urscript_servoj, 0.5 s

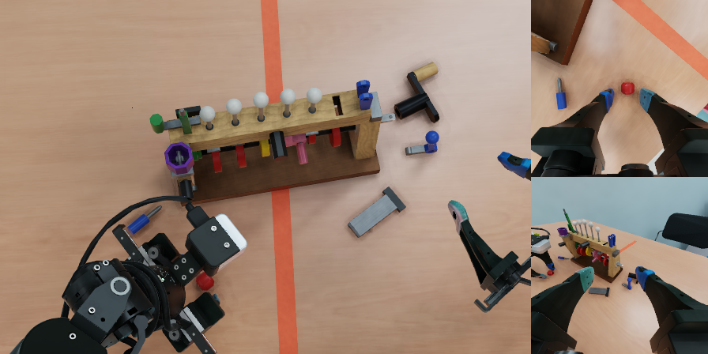R joints -16 42 -17 70 13 25 48, 254 -192 157, 78 61 -10, 62 -78 7, 59. L joints 1 -28 38 83 -12 -20 40, 202 89 13, 22 -32 -92, -82 -57 -1, 35. Camera 40 25 918, 30 -2 -95, -6 -100 0
servoj([-0.2815, 0.7292, -0.2914, 1.2228, 0.2288, 0.4378, 0.8314]) # right
rq_move(91) # right
servoj([0.0104, -0.4973, 0.6682, 1.4483, -0.2150, -0.3541, 0.7013]) # left
rq_move(157) # left

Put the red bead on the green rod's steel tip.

rq_move(88) # right
servoj([-0.0798, -0.4038, 0.6960, 1.4340, -0.2324, -0.3405, 0.9512]) # left
rq_move(155) # left
